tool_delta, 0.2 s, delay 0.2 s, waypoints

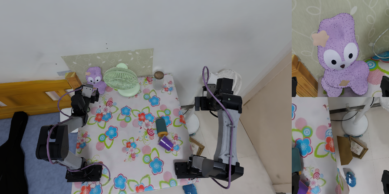R 310 706 400, -2 88 47, 100 1 1, 90. L -359 811 575, 1 17 99, 95 30 -6, 90. Camera 1312, 0 85 53, 100 0 0

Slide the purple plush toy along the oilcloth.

L515497500504508502500
